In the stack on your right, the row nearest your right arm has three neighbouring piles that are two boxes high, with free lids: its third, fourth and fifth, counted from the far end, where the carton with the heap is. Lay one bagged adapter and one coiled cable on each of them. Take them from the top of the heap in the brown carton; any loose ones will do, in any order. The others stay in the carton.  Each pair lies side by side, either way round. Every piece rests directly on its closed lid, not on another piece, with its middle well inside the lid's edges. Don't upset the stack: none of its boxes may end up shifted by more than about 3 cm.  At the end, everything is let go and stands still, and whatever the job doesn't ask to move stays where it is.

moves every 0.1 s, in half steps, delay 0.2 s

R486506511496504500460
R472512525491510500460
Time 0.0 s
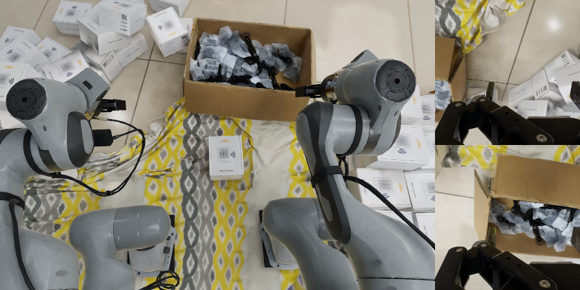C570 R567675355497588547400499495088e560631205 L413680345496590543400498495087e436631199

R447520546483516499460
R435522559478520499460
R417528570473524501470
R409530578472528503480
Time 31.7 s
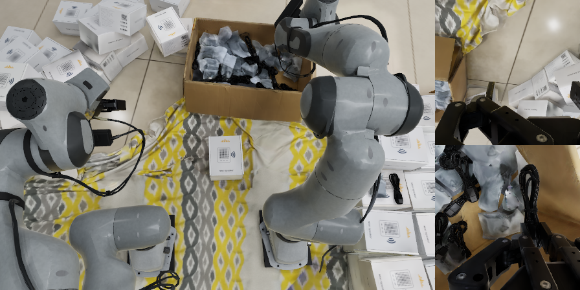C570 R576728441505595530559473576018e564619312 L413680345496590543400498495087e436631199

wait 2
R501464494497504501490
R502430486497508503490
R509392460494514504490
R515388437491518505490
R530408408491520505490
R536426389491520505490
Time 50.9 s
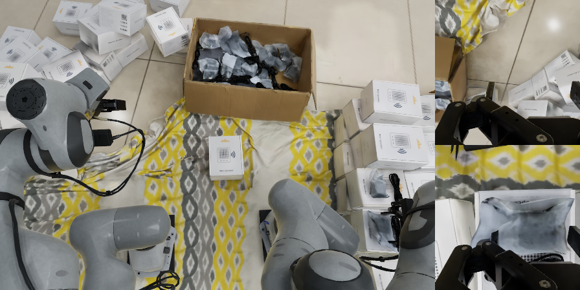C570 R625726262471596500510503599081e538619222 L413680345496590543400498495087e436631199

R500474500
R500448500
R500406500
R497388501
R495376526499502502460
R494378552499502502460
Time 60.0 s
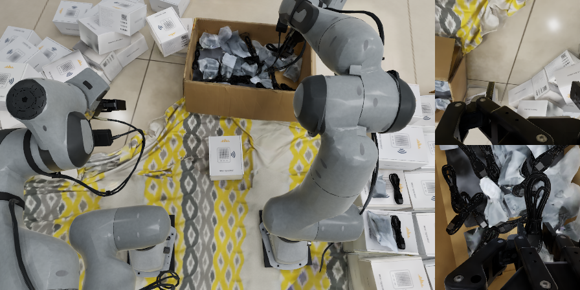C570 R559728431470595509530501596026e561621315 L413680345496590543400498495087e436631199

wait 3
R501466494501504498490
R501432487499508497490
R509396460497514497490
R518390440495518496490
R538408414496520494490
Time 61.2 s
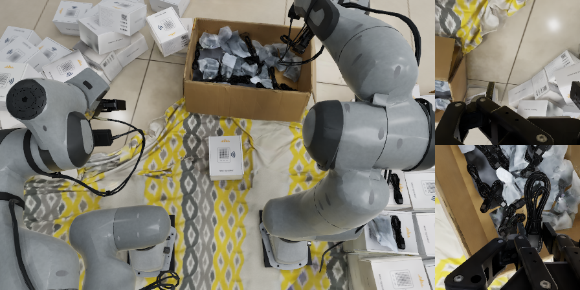C570 R569699411478597512549501587026e561608289 L413680345496590543400498495087e436631199

R566486380495518496490
R562488379497518497490
R565488378497518497490
R566488376497516497490
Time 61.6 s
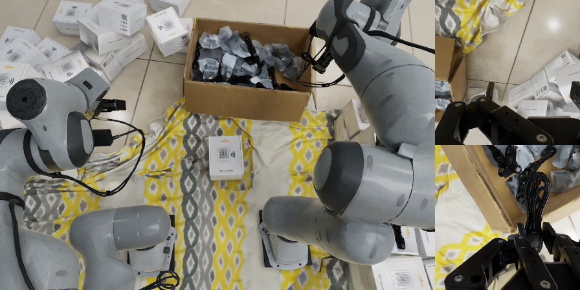C570 R583695386482598511561502579026e560605267 L413680345496590543400498495087e436631199

R562486379495516496490
R562488379495518496490
R565488378497518497490
R565488378496516498490
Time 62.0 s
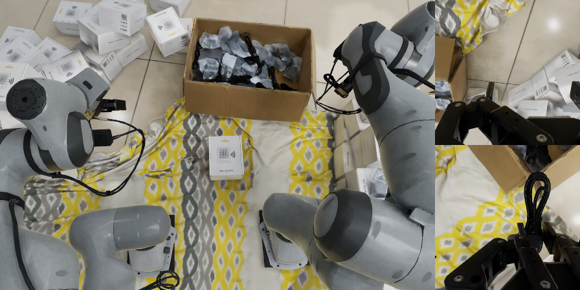C570 R597692361486598511571502570026e557607247 L413680345496590543400498495087e436631199

R565488378496516498490
R560490380495516498490
R557492376495516496490
R551494374495516498490
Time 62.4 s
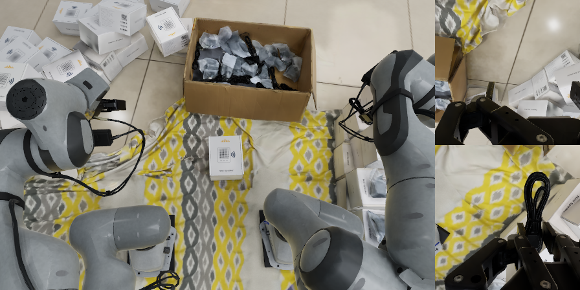C570 R611690336489599510580503560026e549612233 L413680345496590543400498495087e436631199

R548496372496518498490
R544500371496518498490
R540502369495516498490
R532506368495516498490
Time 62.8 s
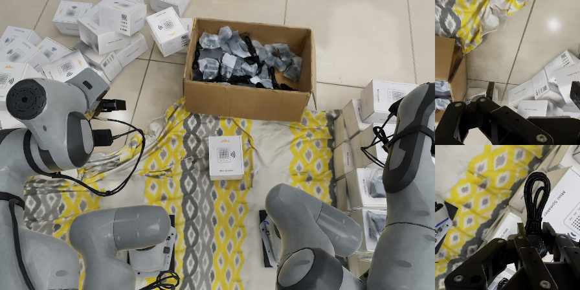C570 R622688310492599508588503548026e539618225 L413680345496590543400498495087e436631199

R529508369495516498490
R526510367496516498490
R524510366496516500490
R523510368496516500490
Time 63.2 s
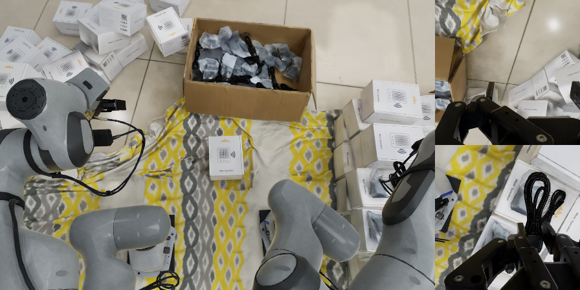C570 R629690282494600505593504536026e529623222 L413680345496590543400498495087e436631199

R525508369494516499490
R525508369496516498490
R526510367496516500490
R526512367496516500490
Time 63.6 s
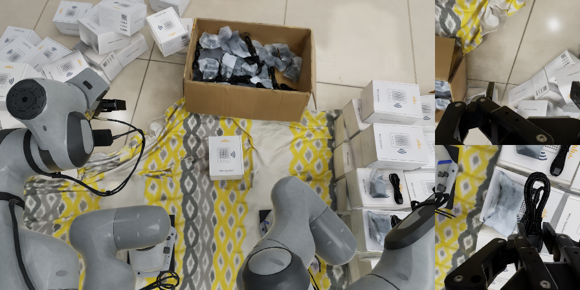C570 R635691255495600502597504523026e523625224 L413680345496590543400498495087e436631199

R529514371494516499490
R525536389496514500490
R520556404496510500490
R515584446497506501490
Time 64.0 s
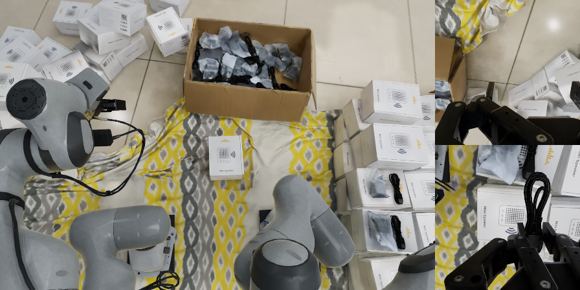C570 R640695228495600499599505511026e523622227 L413680345496590543400498495087e436631199

R508596473
R502600495
R503592499
R504566502
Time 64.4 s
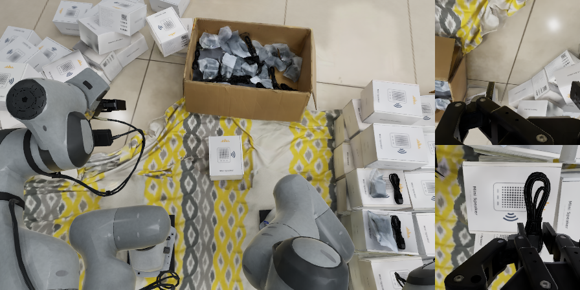C570 R641714220494600498600506508026e529619228 L413680345496590543400498495087e436631199

R503550503
R502530501
R499526502
R501514503
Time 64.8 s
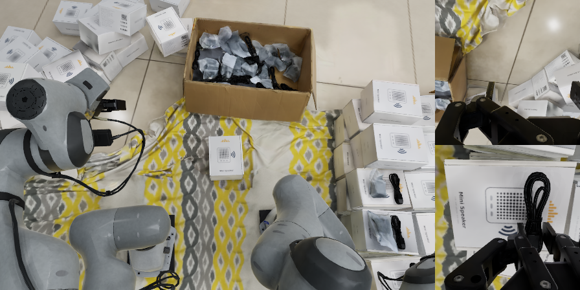C570 R642725220494600498600506508026e532618228 L413680345496590543400498495087e436631199

R501506503
R499500502500500500520
R500500500500500500520
R499500502500500500520
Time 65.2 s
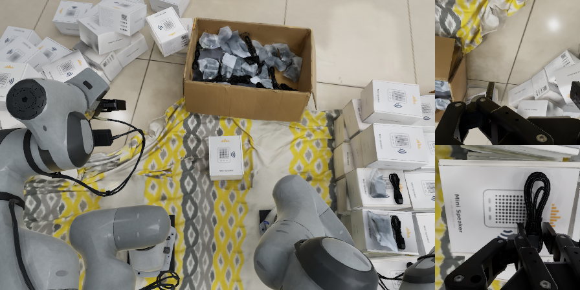C570 R642726220495600498600506508026e534617228 L413680345496590543400498495087e436631199

R499500502500500500512
hold
hold
hold
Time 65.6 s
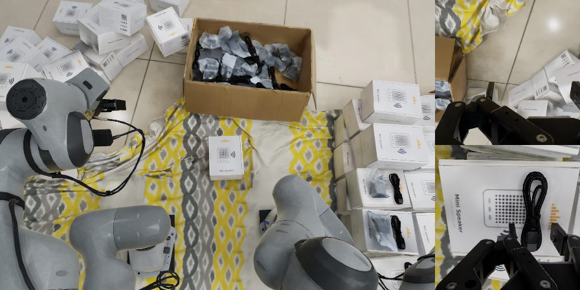C570 R642726220495600498600506508046e533617228 L413680345496590543400498495087e436631199

R500474500
R500448500
R497408501
R495390502
R491378526500492500528
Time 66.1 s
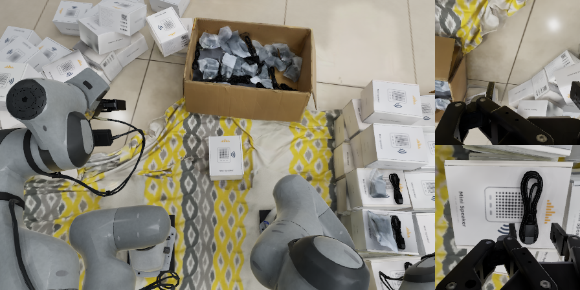C570 R642717220495600497600505507046e530619228 L413680345496590543400498495087e436631199

R486378551500486500528
R479414593498476499525
R473448617498468499516
R469484635498464499507
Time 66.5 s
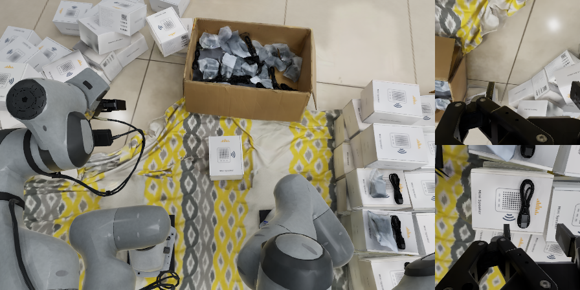C570 R640693230496600496598504518067e523622228 L413680345496590543400498495087e436631199

R469492635498464499500
R470492633498464499500
R471492636498464499500
R469492635499464497500
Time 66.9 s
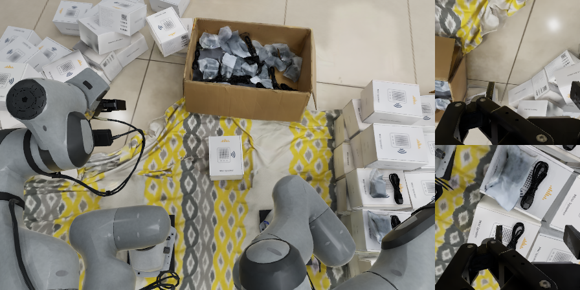C570 R635691254498600494591504541073e521624226 L413680345496590543400498495087e436631199

R469492635499464497500
R469492635499462497500
R472492634499464497500
R467496634499464497500
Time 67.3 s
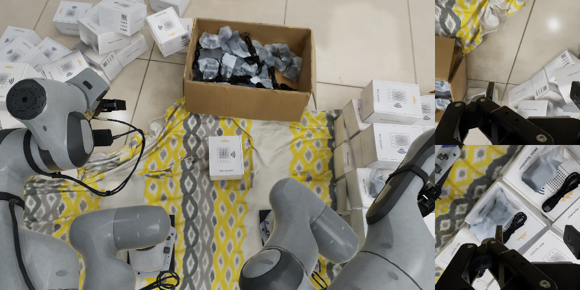C570 R628689286503600492574504567073e528622224 L413680345496590543400498495087e436631199

R460496631499462497500
R448500628499462497500
R444500626501462498500
R435506622501462498500
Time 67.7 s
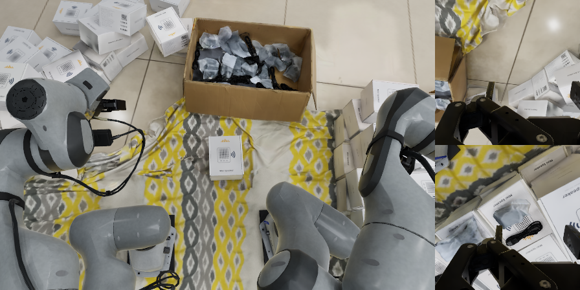C570 R619689313507599492553503585073e538617227 L413680345496590543400498495087e436631199

R430508618501462498500
R422512612499464497500
R418512611499464497500
R415514609501464498500
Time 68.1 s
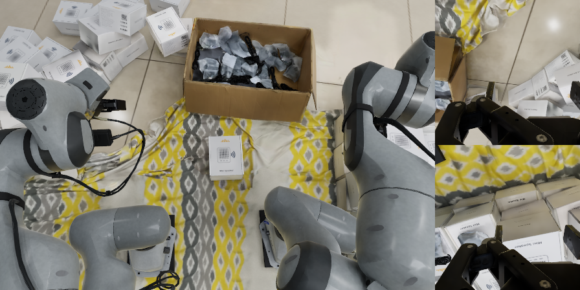C570 R604691337511599494527502596073e546612234 L413680345496590543400498495087e436631199

R414514606501464498500
R414514606501462498500
R415514609501462498500
R417514610501464498500
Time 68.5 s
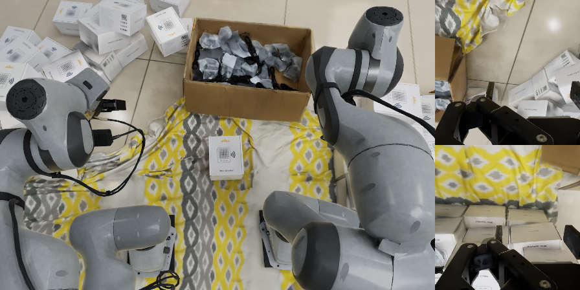C570 R589694357514599497503502600073e551608244 L413680345496590543400498495087e436631199

R416514607501464498500
R412512610503464499500
R415512609503464499500
R417514608502462496500
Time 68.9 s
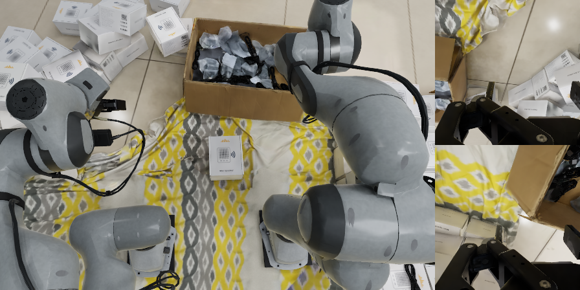C570 R568698382516599503472501596073e554605263 L413680345496590543400498495087e436631199

R417514610502462496500
R414514611502464496500
R417514610503464499500
R419526609503464499500
